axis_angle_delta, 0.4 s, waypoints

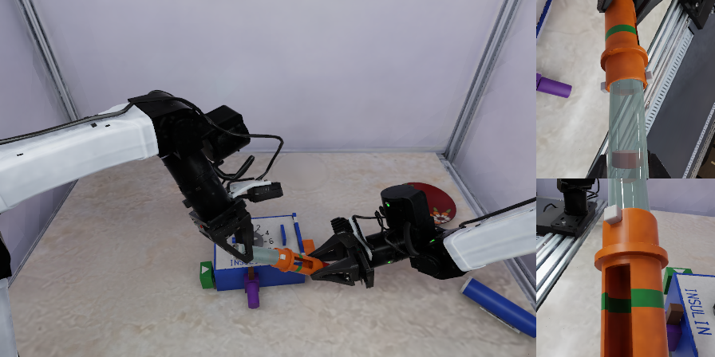R 210 -72 141, -15 96 -22, 98 17 7, 32. L 183 52 219, -33 -46 -82, -71 -46 54, 26. Camera -169 10 665, 77 0 -64, 0 -100 0

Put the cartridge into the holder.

right rotation: -0.01 -0.79 0.61 0.7; gripper: 0.0
left position: 0.1 -0.8 0.0; rotation: 0.98 0.21 -0.02 6.0; gripper: 2.1
